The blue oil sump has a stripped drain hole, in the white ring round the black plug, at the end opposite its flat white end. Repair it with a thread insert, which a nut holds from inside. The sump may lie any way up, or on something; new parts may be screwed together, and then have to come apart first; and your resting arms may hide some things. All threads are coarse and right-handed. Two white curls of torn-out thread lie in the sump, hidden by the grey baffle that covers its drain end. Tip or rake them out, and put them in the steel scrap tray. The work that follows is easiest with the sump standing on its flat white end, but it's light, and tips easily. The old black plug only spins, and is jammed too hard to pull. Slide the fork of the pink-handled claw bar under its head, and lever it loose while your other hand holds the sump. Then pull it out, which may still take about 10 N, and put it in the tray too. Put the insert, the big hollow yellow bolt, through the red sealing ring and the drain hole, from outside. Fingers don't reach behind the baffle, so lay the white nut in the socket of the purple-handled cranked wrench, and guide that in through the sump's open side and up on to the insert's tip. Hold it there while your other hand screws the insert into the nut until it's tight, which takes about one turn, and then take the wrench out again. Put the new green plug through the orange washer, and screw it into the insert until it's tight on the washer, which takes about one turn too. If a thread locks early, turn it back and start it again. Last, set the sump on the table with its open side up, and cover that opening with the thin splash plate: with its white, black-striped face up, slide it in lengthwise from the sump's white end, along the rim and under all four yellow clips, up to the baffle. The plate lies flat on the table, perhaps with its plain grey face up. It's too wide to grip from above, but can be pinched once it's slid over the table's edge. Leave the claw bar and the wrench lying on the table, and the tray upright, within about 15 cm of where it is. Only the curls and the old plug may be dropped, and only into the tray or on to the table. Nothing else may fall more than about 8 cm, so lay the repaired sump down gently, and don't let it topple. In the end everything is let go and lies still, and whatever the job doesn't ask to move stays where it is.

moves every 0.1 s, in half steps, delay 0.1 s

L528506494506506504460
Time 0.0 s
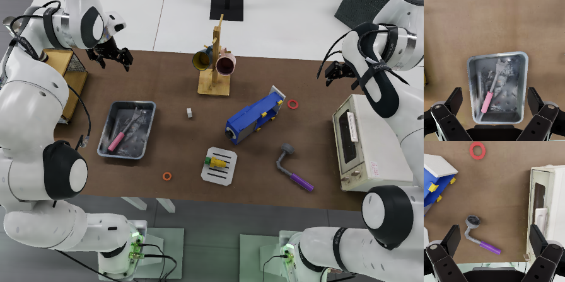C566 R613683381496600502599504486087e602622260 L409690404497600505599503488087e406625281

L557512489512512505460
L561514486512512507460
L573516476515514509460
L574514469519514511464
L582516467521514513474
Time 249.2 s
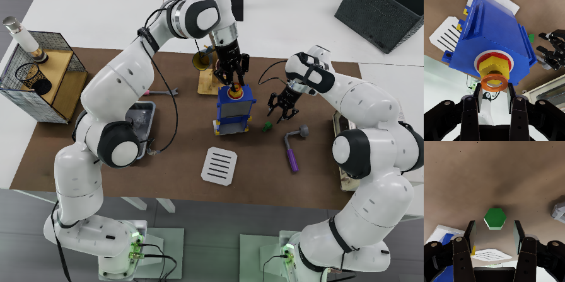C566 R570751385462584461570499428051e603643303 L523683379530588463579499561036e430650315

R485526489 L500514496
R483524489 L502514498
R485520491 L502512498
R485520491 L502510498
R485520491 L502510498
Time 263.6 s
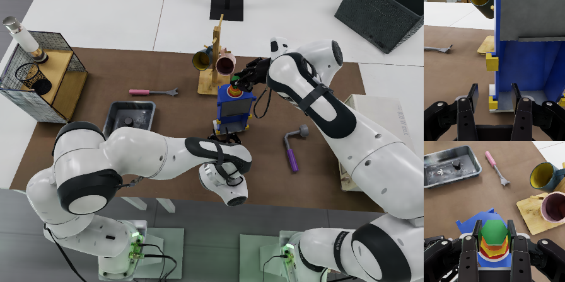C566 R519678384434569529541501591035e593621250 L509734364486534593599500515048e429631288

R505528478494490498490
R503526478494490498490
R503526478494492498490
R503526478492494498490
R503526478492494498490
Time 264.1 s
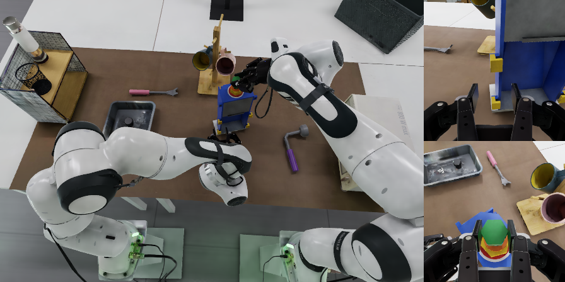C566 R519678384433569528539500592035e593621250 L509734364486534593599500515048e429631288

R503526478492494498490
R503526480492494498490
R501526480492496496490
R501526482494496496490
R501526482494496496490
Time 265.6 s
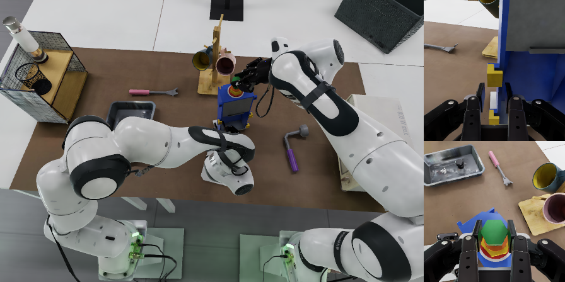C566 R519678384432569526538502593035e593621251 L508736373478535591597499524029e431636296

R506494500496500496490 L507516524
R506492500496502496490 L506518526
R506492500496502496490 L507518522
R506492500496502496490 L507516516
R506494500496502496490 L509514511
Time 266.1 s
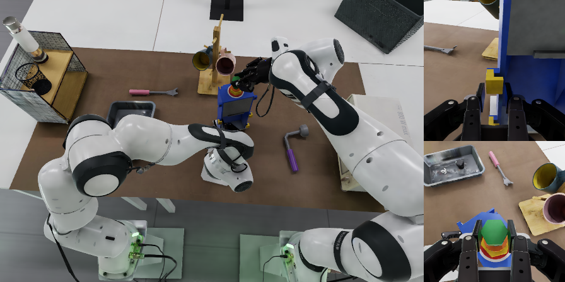C566 R519678384432569526538502593035e593621251 L507737376477534591597499525029e431637297

R506494500496502496490 L511514509
R506494500 L511512509
R504496500 L510512507
L508512508
L506510504
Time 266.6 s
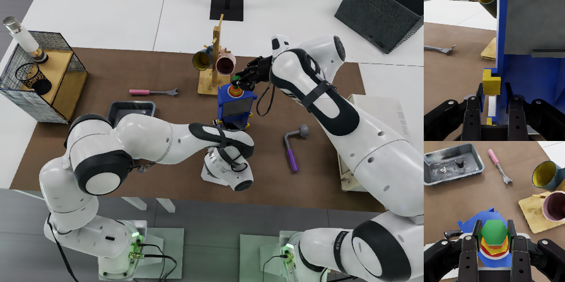C566 R519677384434570526539503592035e593621251 L508738377477534591597499524029e431638299

L504506502
hold
hold
L498494500
L498494500
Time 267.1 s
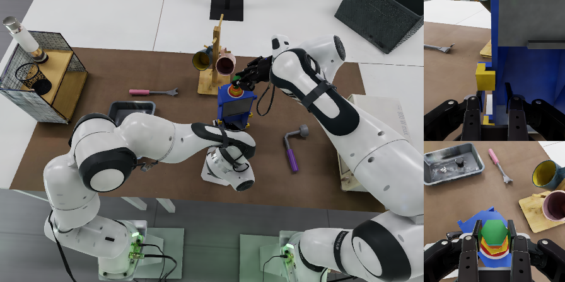C566 R520678384434570525539503592035e593621251 L509739377477534591597500525029e432639300

L498496498
L498496498
L496496498
L496496498
L496496498
L498496498
L496496498
L496496498
L496498498
L496498498
L496500498
L496502496
L496502496
L498502498
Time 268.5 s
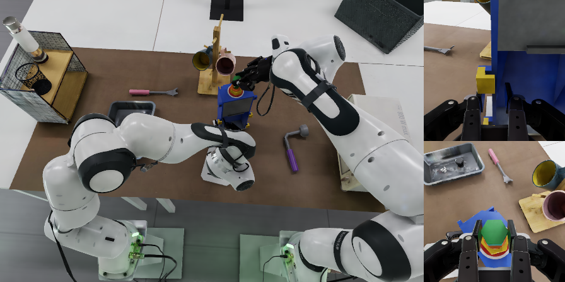C566 R520678384434570525539503592035e593621251 L508738377477533591597500525029e432639300

hold
hold
hold
L500502500498498498470
L500502500498498498470
L500502500498498498472
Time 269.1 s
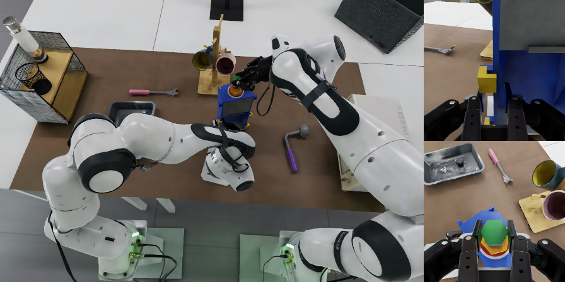C566 R520678384434570525539503592035e593621251 L508738377477533591597500525018e432639299

L502502500498500498482
L502502500498500500492
L502502500498500500493
L502502500498500500493
L502502500498500500493
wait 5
R500502502
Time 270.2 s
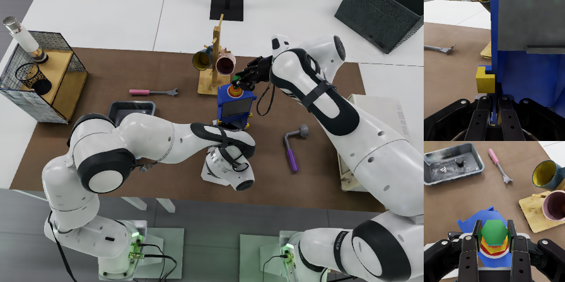C566 R520678384434570525539503592035e593621252 L508738377476534591597500525006e432639299

R498502500500488500490
R496504500500476500490
R498504500500490500490
R500502506498508502490
R500502506498524502490
R502504506498536502490
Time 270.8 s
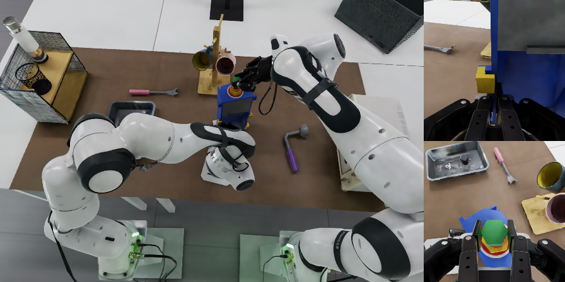C566 R519678384433571523535503594035e593621252 L508738377476534591597500525006e432639299

R502506502500520500490
R504506494500498500490
R508506496500482500490
R506506500500470500490
R502504504498488502490
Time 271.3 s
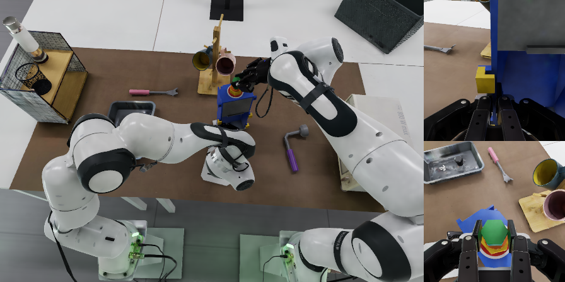C566 R520679383434571524535502594035e593621251 L508738377476534591597500525006e432639299

R496502508498508502490
R494504506498524502490
R494504504498536502490
R496506500500518500490
R500508494500498500490
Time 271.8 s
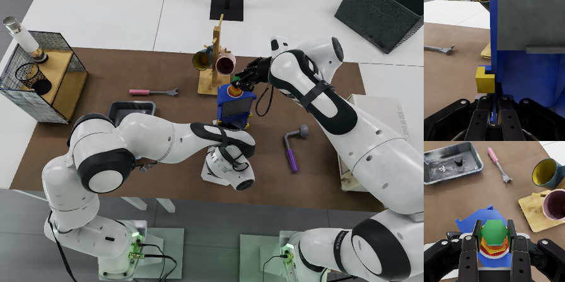C566 R519679384435571527541503591035e593621252 L508738377476534591597501525006e432639299

R504510494500480500490
R508510496500470500490
R506510502498488502490
R502508508496508502490
R498510508496524502490
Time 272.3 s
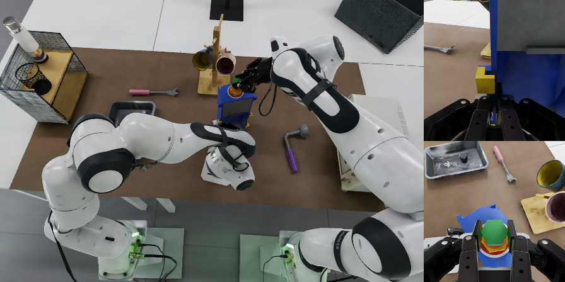C566 R520680384433571522533502594035e593621252 L508738377476534591597501525006e432639299

R498510508498536502490
R498510504500520500490
R498508500502498500490
R502506498500494500490
R502506498500494502490
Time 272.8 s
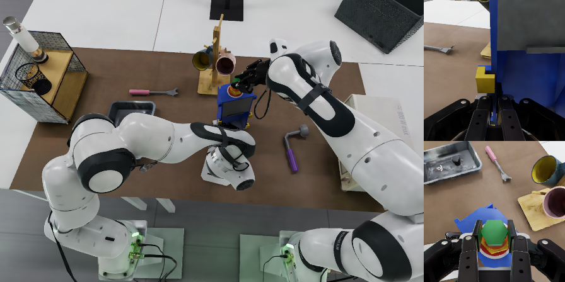C566 R519681384435571527540502592035e593621252 L508738377476534591597500525006e432639300

R500506500
R500504500
hold
hold
hold
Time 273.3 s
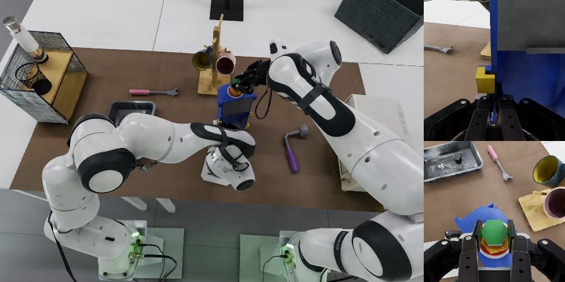C566 R519681384435571526539502592035e593621252 L508738377476534591597500525006e432639300

hold
hold
hold
hold
hold
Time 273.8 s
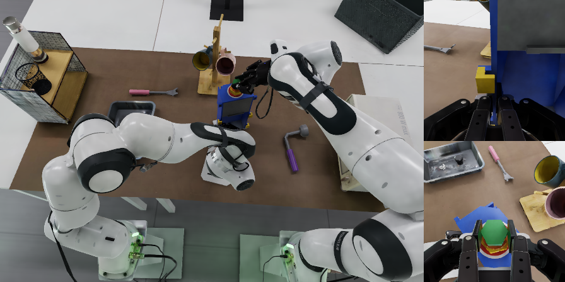C566 R520682384433570525538503592035e593621252 L508738377476534591597500525006e432639300

hold
R500498500500500500515
R500498500500500500515
R500498500500500500515
R498498500500500500509
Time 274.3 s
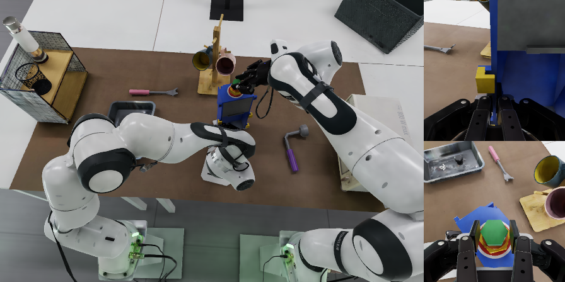C566 R520682384433570525538503592050e593621252 L508738377476534591597500525006e432639300

hold
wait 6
R516480495
R531460488
R541444483499496490500
R547436481501492480500
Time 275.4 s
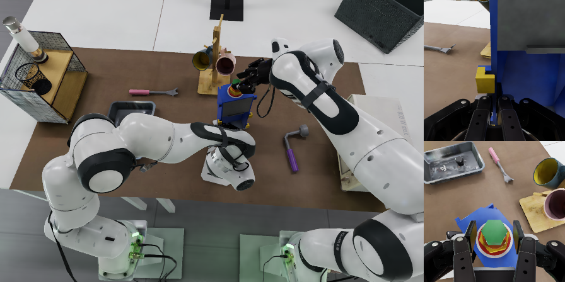C566 R521678384433570525537503593050e594621252 L508738377476534591597500525006e432639300

R537452486500486466500
R522472493499484458500
R510490501497482452500
R503500510497482450500
R499504518495480450500
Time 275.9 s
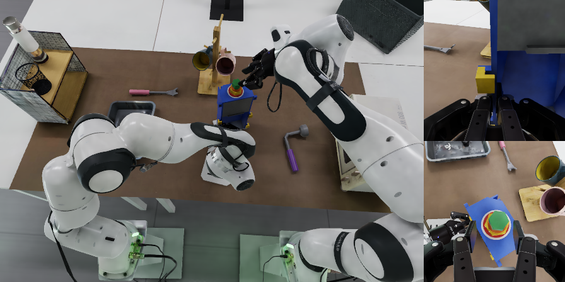C566 R524671380448583519525494597050e593621252 L508738377476534591597500525006e432639300

R497504522495480452500
R498500526493478454500
R498498526493478454500
R496496528491478454500
R494494528491478454500
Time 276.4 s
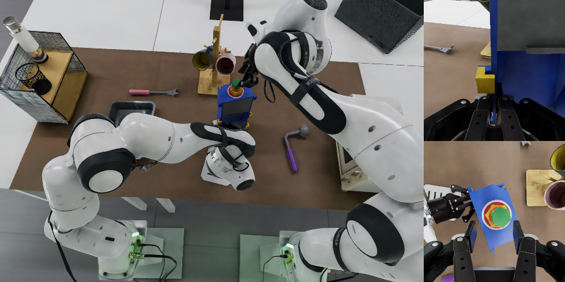C566 R523671380472595510506492600050e591623264 L508738377476534591597500525006e432639300

R490494529489478457500
R490494529489478457500
R490506531492484468500
R492514531495492478500
R496520528497498486500
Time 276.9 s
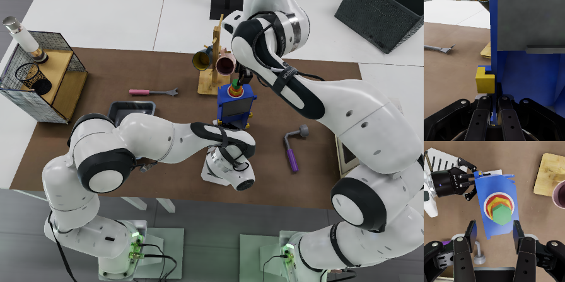C566 R521672381493600501489498599050e587628278 L508738377476534591597500525006e432639300

R501518522499500488500
R503516516499500490500
R503514512501500490500
R503514510501500490500
R503510510504460492500
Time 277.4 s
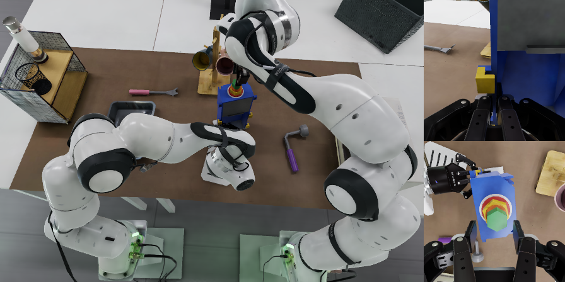C566 R521675382497600499487501599050e586630283 L508738377476534591597500525006e432639300

R505504510504420494500
R507502510504390494500
R509498511504376496500
R511498513504370496500
R511498513504368496500
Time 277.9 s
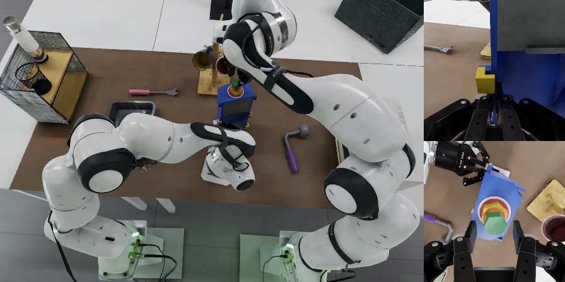C566 R520676382498600499431499572050e586631284 L508738377476534591597500525006e432639300

R511500513504406496500
R509500511502446496500
R507500512502476496500
R507498512502488496500
R507498512502494496500
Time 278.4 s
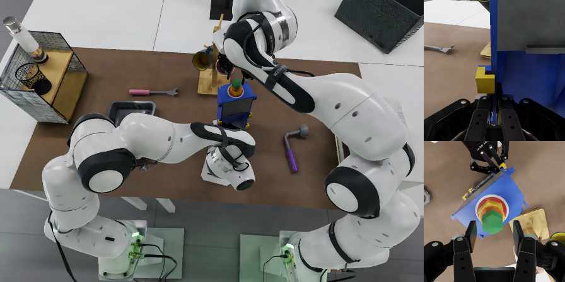C566 R520676382498600499408499539050e586631285 L508738377476534591597500525006e432639300

R509498511
R507500510
R504500506
hold
hold
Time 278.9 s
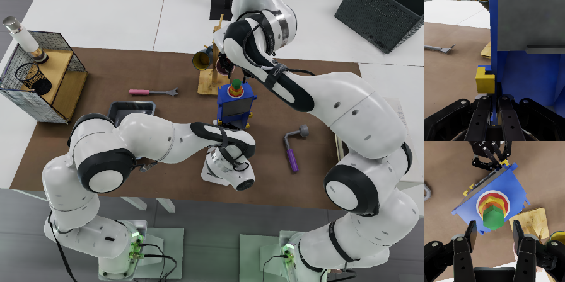C566 R521676384500600500407500538050e586632286 L508738377476534591597500525006e432639300

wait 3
R502512496
R504522494
R504522494
R504526494
R502526496504500502500
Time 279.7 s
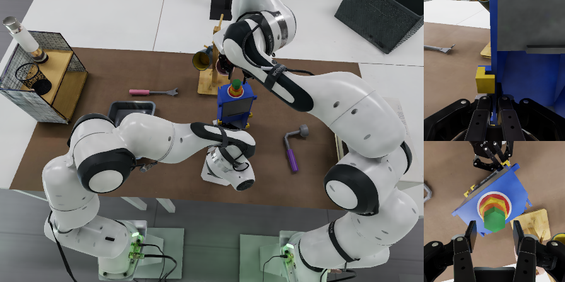C566 R522678383501600498407502538050e586632286 L508738377476534591597500525006e432639300

R502526498
R500526498506500504500
R502524496504500504500
R502524494
R502520494
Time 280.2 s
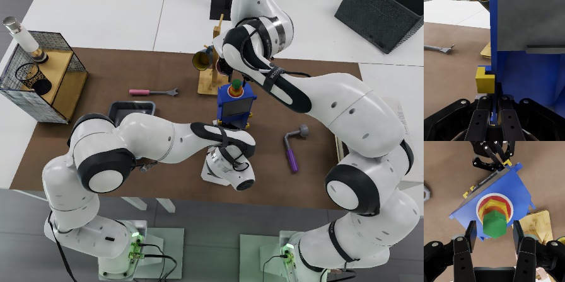C566 R522682383501600498407502538050e587631286 L508738377476534591597500525006e432639300

R500514494504500504500
R500508494504500504500
R498504494504500506500
R498502494504500506500
R498502494504502506500
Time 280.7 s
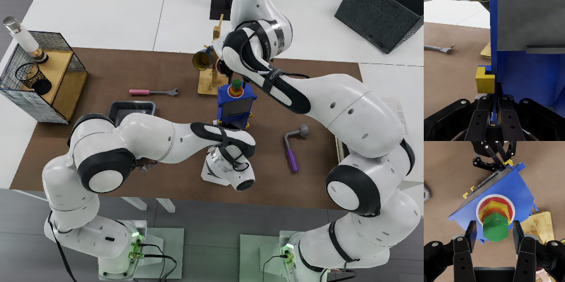C566 R522683384501600499407501537050e587631285 L508738377476534591597500525006e432639300

R500504492
R502506492
R502506494
R502506498
hold
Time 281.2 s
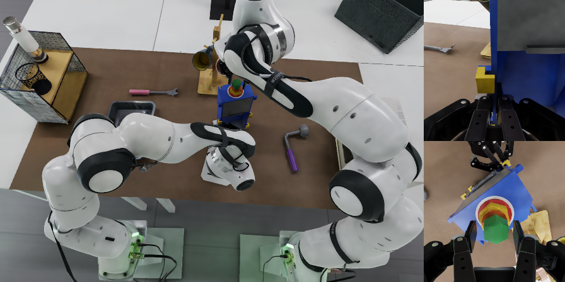C566 R522684382499600501408499538050e588629282 L508738377476534591597500525006e432639300

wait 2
R496498502
R496498502
R496498502
R496498502
R496498502
R496498502
R496498502
R496498502
hold
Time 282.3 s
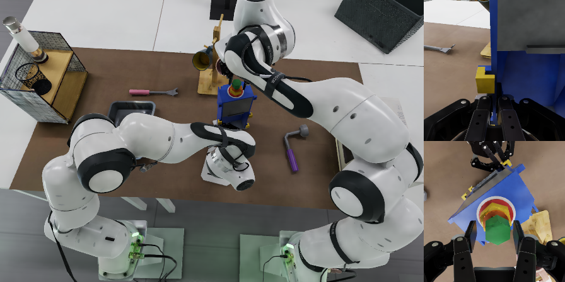C566 R522684382499600501408499538050e588629282 L508738377476534591597500525006e432639300

hold
hold
hold
hold
hold
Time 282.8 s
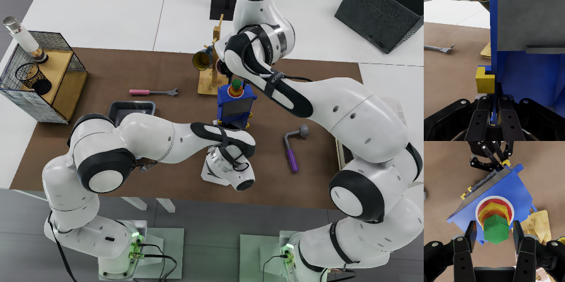C566 R522684383499600501408499538050e588629282 L508738377476534591597500525006e432639300

hold
hold
hold
R502500496
R502500496500500498460
R502502496500500498460
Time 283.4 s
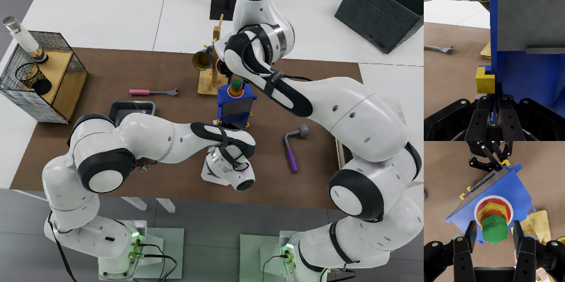C566 R521684383499600500408499538046e588630282 L508738377476534591597500525006e432639300

R504502498500500498460
R504502498500500498464
R504502498500500498469
R504504498500500498469
R504502498500500498469
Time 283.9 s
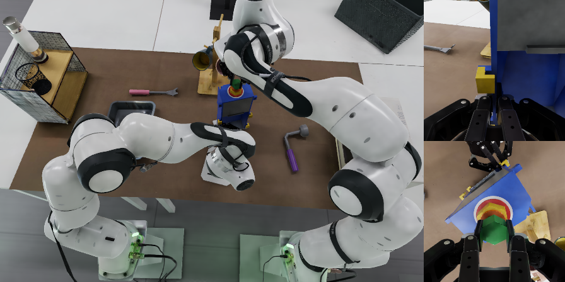C566 R521684383499600500407499538031e588630282 L508738377476534591597500525006e432639300

R504502498
R504502498
R504502498
R504502498
R504520498500542498490
R504522498500586498490
R504520498498620498490
R504520498498638498490
R504518498498644498490
R504516498498648498490
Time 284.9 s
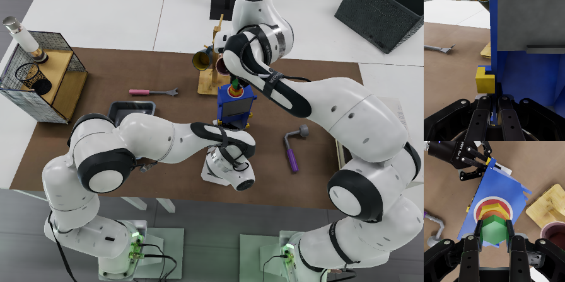C566 R521684383499600500451499587031e587630282 L508738377476534591597500525006e432639300

R504516496498648498490
R504512496498648500490
R502512496498648500490
R502510494498650500490
R502510494498650500490
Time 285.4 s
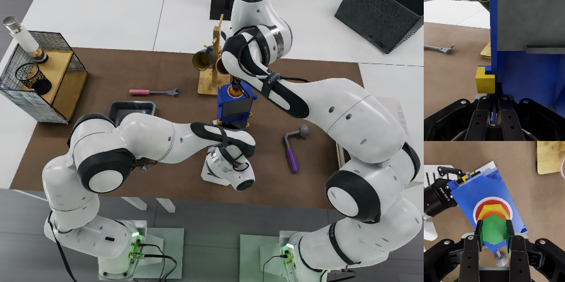C566 R522684383500600501540499591031e586630282 L508738377476534591597500525006e432639300

R502508494498650500490
R502508494498650500490
R500506494496650502490
R500506494496650502490
R498506494496650504490
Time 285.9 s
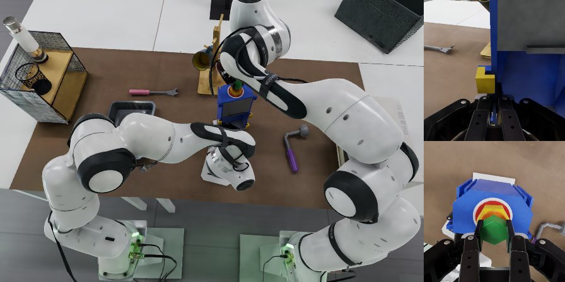C566 R522685383501600502598499521031e585630282 L508738377476534591597500525006e432639300

R498506494496650504490
R498504494496650504490
R496504496496650504490
R496504496496650504490
R496504496496650504490
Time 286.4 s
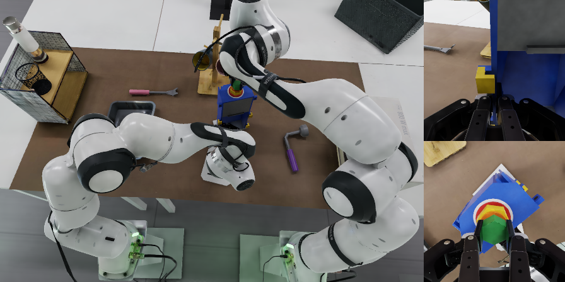C566 R522685383501600501575500434031e585630282 L508738377476534591597500525006e432639300

R496504498496650504490
R496504498498650506490
R496504498498650506490
R496504500498650506490
R496502500500650504490
